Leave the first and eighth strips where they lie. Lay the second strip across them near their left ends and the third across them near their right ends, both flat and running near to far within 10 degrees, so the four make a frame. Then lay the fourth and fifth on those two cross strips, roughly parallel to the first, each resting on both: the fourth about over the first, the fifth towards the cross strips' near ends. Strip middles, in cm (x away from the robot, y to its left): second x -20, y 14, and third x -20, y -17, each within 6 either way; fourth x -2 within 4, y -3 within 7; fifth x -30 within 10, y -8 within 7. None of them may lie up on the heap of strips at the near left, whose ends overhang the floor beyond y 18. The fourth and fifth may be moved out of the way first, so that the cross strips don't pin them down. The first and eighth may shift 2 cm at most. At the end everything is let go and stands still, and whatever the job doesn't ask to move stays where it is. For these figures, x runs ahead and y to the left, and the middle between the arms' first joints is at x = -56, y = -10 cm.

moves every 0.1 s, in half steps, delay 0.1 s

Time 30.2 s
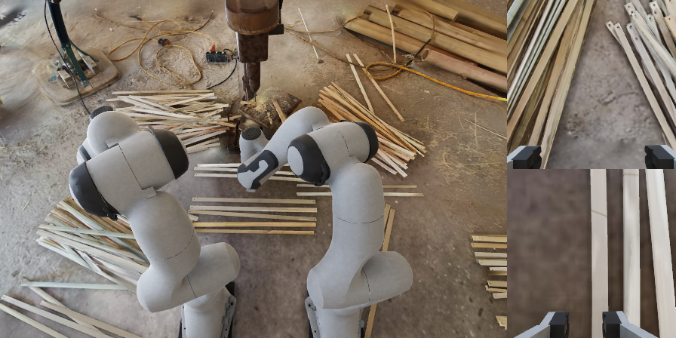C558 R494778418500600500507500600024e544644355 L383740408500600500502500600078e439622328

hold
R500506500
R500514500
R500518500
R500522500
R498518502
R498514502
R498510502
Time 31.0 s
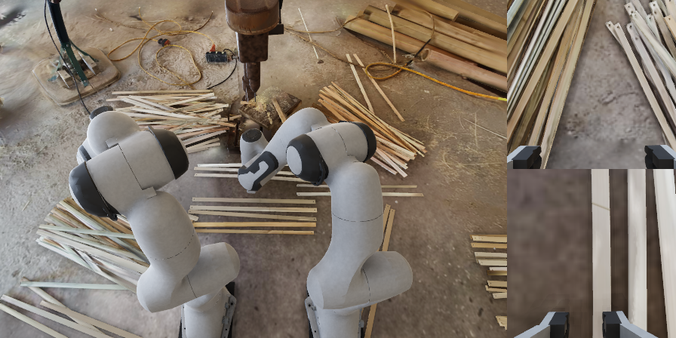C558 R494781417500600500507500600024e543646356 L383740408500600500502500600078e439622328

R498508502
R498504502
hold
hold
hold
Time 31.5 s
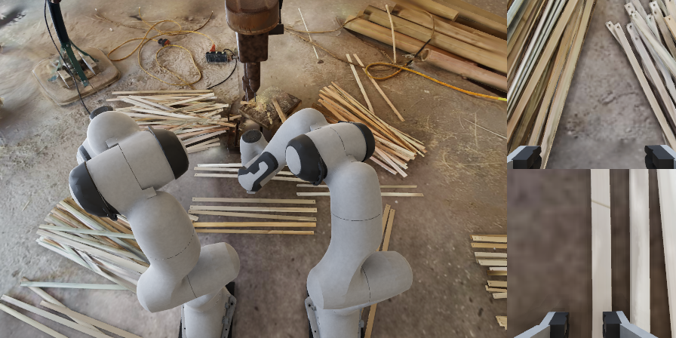C558 R494782418500600500507500600024e543647357 L383740408500600500502500600078e439622328

R500500502
R500502504
R499502506
R501502506
R501502506
R501502506
R502502504
hold
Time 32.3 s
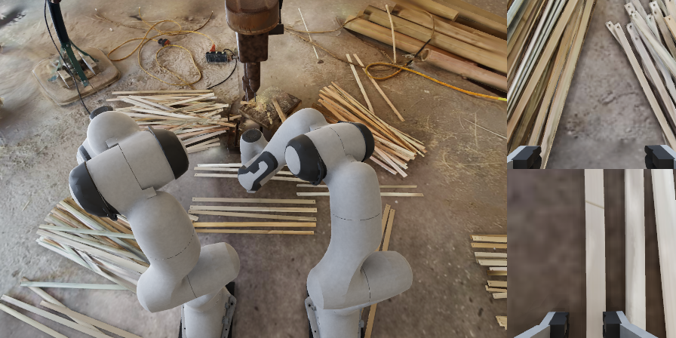C558 R494782419500600500508500600024e543647357 L383740408500600500502500600078e439622328

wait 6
R500498500
R500496500
hold
hold
R500498498498500498475
R502498498498500498475
R502498498498500498486
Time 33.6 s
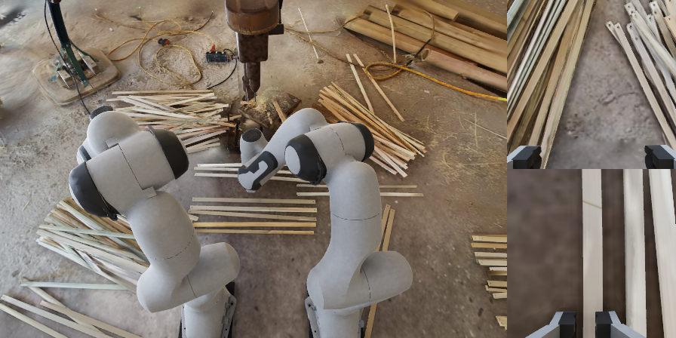C558 R494783419500600500508500600014e543647357 L383740408500600500502500600078e439622328

R500498498498500500486
R500498498498500500486
R500482498 L516506504
R500464498 L532512505
R505456488500506500490 L567524511
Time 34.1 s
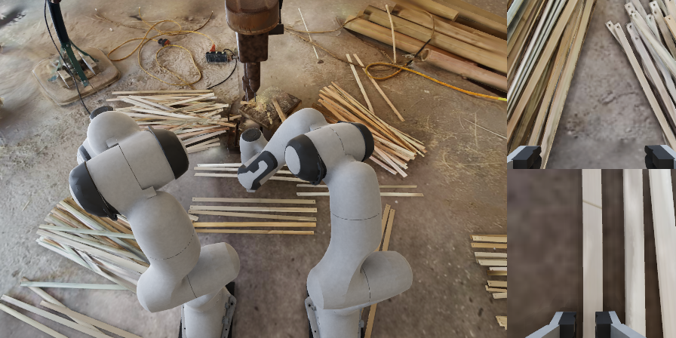C558 R494782420501600500508500600014e543647357 L384740409500600500502500600078e440622329

R510452481500512500490 L599534516
R520448460500526502490 L633546520500502500500
R530448441498538502490 L654554524
R540446422500550502490 L668560523504504502466
R549442411500558502490 L672564524506504503466
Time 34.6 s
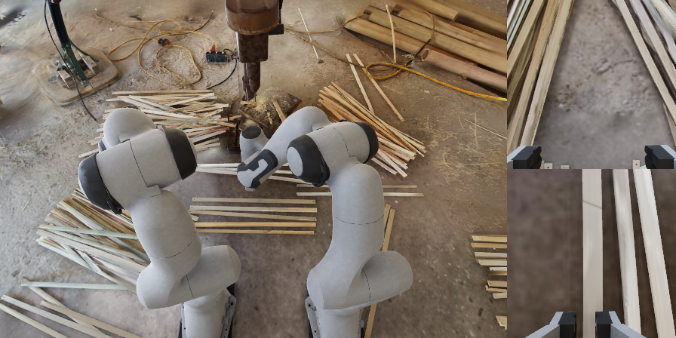C558 R496776416501600499520501598014e544641352 L407748414502600497504503600063e444623332

R556440407502566502490 L675564522506502503481
R560440408504570504490 L672564524506502503500
R561442412506572503490 L672564524506502503508
R561446414508574503490 L670564526506502503500
R559448420508574503490 L666564525506502503500
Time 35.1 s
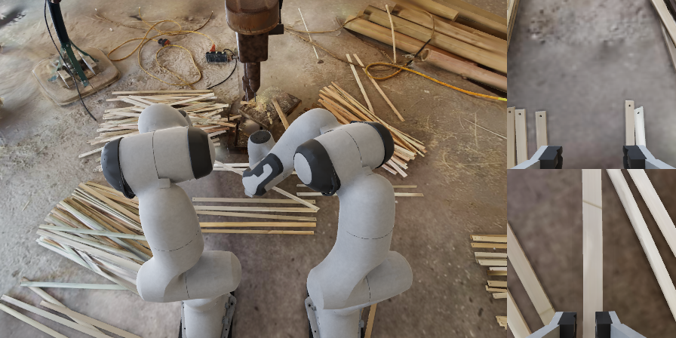C558 R505769403502600497556502583014e546631342 L441759419501600497506502600045e452626339

R556452421508574503490 L660564527
R556454427508574503490 L644558529
R555456433508574503490 L629552531
R557460439508574503490 L598542528
R556462443508574503490 L574534526
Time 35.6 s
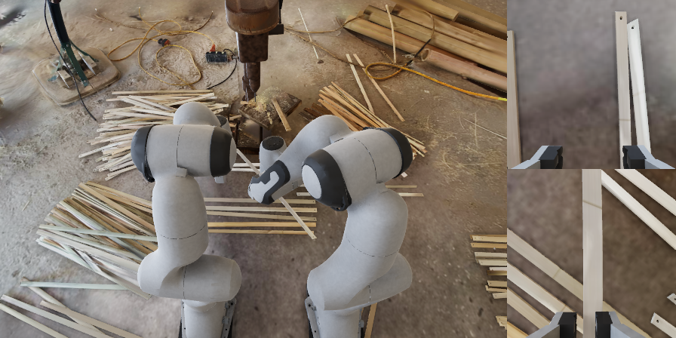C558 R515763392502600497586500551014e549624330 L469769422500600497507503600045e461631347

R553468451508572503490 L540534520
R551472455508570503490 L518540516506500499500
R546478463508564503490 L505540511506500499500
R542482466508558503490 L501538508
R531490473508548505490 L501530506
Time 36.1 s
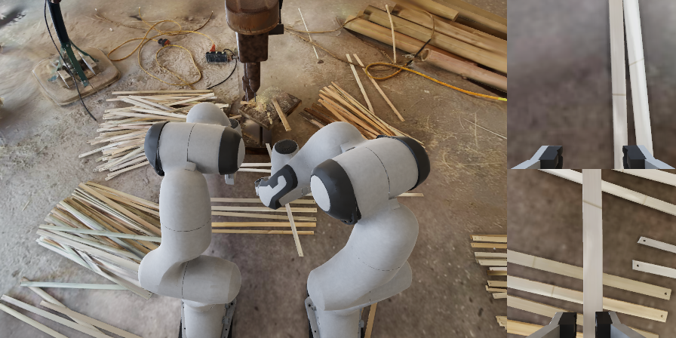C558 R524760387502600497599498515014e551620323 L474775423499600497507503600045e465636352

R524496478508538505490 L503520508
R514498483508526505490 L503510508506500499500
R507496487506518503490 L503504508506500499500
R503494488506512503490 L503502506506500499500
R503494490506510503490 L503500506506500499500
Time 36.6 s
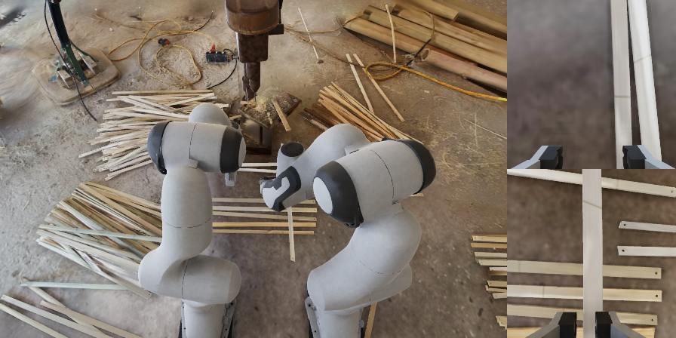C558 R527760385501600497600499501014e552619321 L474778424499600497507503600045e465638354

R503494490506508503490 L503502506506500499500
R503494490506508503490 L502502502
R501494490506506503490
R501494492504504502490
R501496494 L500500496
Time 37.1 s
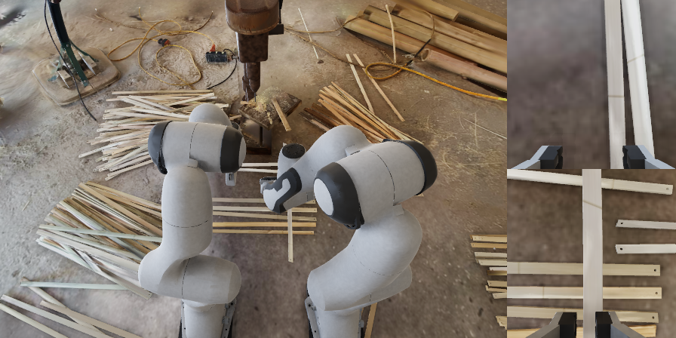C558 R527760384500600499600500498014e553619320 L474778425500600500507500600045e465638354

L500498496
L498498496
L498498496
L498498498
L500496498
